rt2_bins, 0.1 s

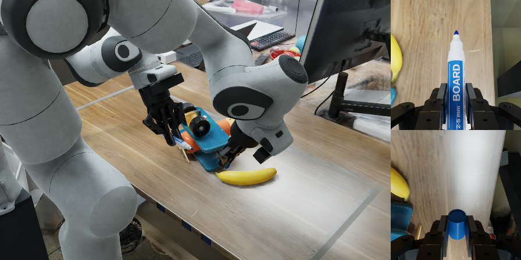R 375 -283 193, 3 46 -88, -100 3 -2, 16. L 371 -102 178, 1 -50 -87, -100 -1 0, 16. Camera -277 -785 800, 62 57 -54, 68 -73 0

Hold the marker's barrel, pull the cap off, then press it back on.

0 128 128 128 128 128 128 254 128 128 128 128 128 128 254
